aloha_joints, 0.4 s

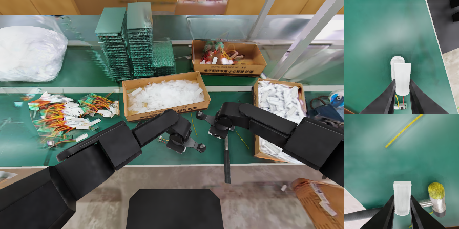R joints -32 30 65 -74 -37 22 68, 486 -174 57, -1 0 -100, 90 -44 -1, 22. L joints 30 -5 -60 63 2 -64 -61, 435 -8 37, -1 0 -100, -90 44 1, 20. Torso joints 0. Base. Camera 219 23 682, 50 -1 -87, 0 -100 1
[0.519, -0.079, -1.050, 1.106, 0.033, -1.115, -1.058, 0.20, -0.562, 0.522, 1.129, -1.285, -0.642, 0.379, 1.182, 0.22, 0.000, 0.000, 0.000, 0.000]

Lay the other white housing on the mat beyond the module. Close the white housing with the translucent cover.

[0.535, -0.068, -1.070, 1.075, -0.011, -1.103, -0.996, 0.15, -0.562, 0.523, 1.129, -1.285, -0.641, 0.379, 1.182, 0.16, 0.000, 0.000, 0.000, 0.000]
